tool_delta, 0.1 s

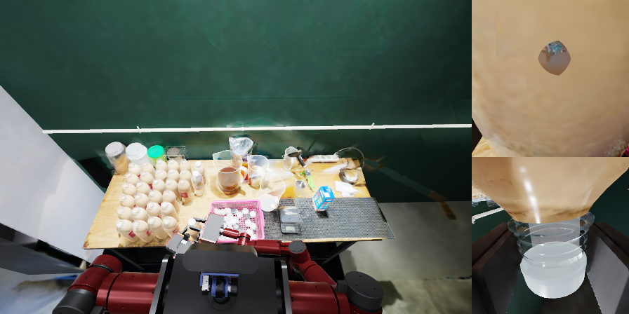R -207 1049 415, -97 0 25, -25 -8 -97, 38. L -218 1128 409, 44 14 89, 90 1 -44, 72. Camera 1269, 1 77 64, 100 -1 0

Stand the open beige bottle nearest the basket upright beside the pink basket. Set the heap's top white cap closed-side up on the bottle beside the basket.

R505500500500500500498 L500500500500500500494
